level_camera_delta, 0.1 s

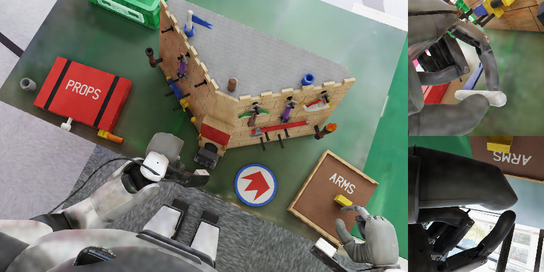R 339 787 -10, -25 90 36, 31 -28 91, 21, tips 97 101 120, 79 147 118, 44 105 59, 26 112 67, 5 111 69. L -86 933 170, -20 98 -1, -42 -9 -90, 9, tips 46 -112 134, 37 -141 127, 12 -108 69, -7 -113 76, -29 -111 74. Camera 974, 0 97 24, 100 0 0

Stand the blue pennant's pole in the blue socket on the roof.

R495500502500499504504t500501500i500500500 L503494498499502496491t500500500
